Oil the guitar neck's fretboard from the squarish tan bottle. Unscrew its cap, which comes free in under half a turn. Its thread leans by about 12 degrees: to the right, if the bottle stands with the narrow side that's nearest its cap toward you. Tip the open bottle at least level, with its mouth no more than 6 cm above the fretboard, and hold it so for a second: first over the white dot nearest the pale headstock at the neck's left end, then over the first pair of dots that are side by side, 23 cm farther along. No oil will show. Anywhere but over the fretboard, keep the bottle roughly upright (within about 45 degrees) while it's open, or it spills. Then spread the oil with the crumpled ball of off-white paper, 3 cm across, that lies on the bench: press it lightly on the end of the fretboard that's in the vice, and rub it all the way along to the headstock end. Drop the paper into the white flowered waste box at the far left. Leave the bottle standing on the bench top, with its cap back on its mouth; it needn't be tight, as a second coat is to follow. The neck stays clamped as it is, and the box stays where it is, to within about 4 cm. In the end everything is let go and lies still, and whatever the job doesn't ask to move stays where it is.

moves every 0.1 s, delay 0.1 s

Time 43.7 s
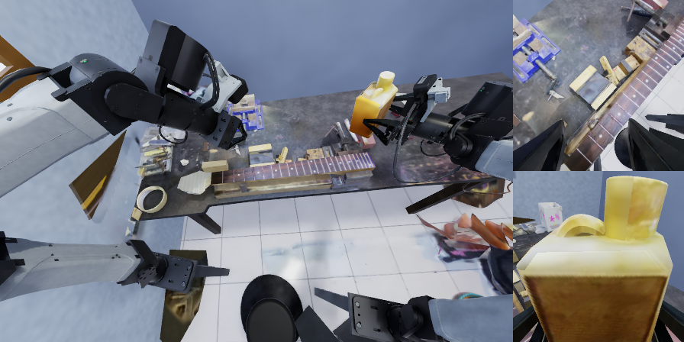C559 R570584347429516569568488573081 L481576328542579545576498435056

R534518501499509505490 L480519508498483502500
R541523501498510505490 L477521509497481503500
R533520502497509505490 L482519508497485503500
R532521500498509504490 L481519508498485503500
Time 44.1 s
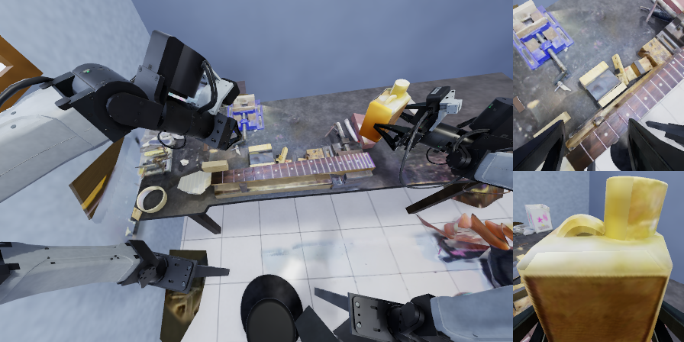C559 R579588347433513573573490568081 L477579329536579549583497444056

R532521498500509504490 L480519507498484502500
R539526497499510505490 L477521507498482503500
R532523498497509505490 L481518507498485503500
R531524496497509505490 L480518507498484503500
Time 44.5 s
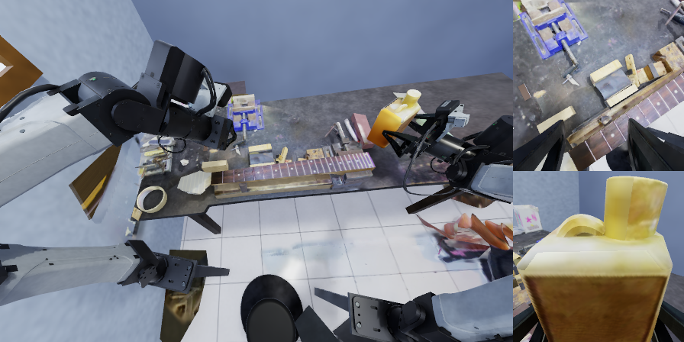C559 R589595346438509578577492563081 L473582331529580552590496456056

R531523495500509503490 L479519507498483503500
R536528493500510504490 L477521507498481503500
R530525495498509505490 L480518506499485503500
R529526494497509505490 L479518507499484502500
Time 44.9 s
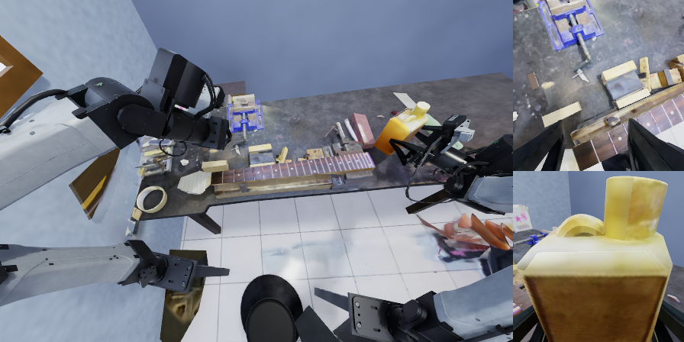C559 R598604343443506582582495557081 L468585333521581555596495471056

R529526494499509504490 L477518507498483503500
R534532493499510504490 L475520507498481503500
R527526495498509504490 L480518505498485503500
R518526498497507503490 L477523506497482503500
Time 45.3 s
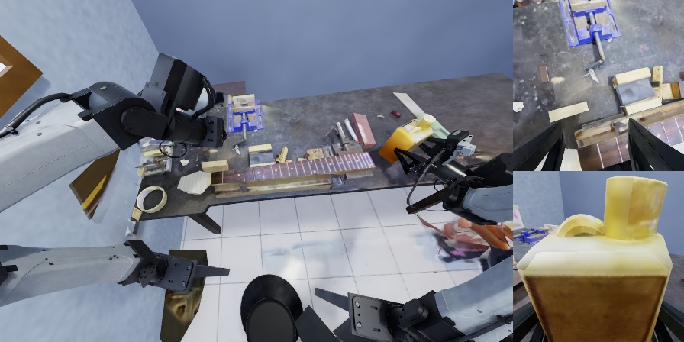C559 R606613341448504585585498553081 L464587334514581558599494485056

R511525501500505501490 L472525508497478503500
R510526502500505500490 L467530509496473504500
R511524503499505501490 L466533510496471504500
R512510505500505499490 L465535509495471504495
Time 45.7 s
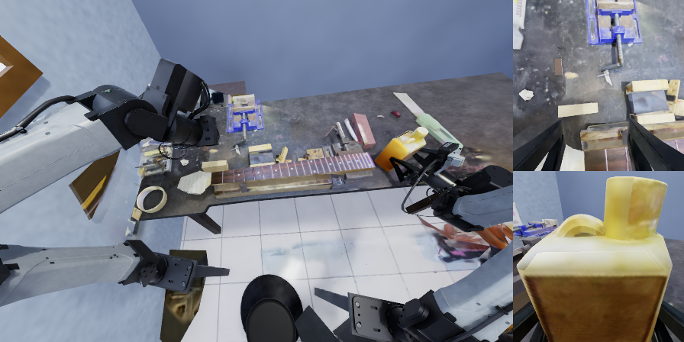C559 R606623339448504585585501552081 L457589337503581559600492505056

R513502506501505499490 L464534508495470504495
R514501506500506499490 L464533508495470504500
R514502506500506499490 L464533507495470505500
R514501506500506499490 L464532507496471504500
